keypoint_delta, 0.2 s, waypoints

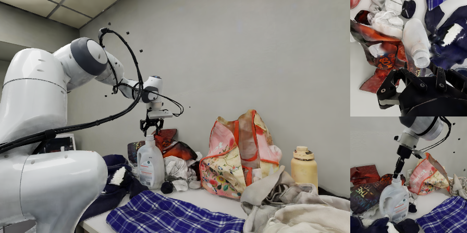R -151 123 1020, -17 93 33, -87 1 -49, 70. Camera 432, 0 2 100, 100 5 0

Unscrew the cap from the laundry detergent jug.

R510523462465469547473467552
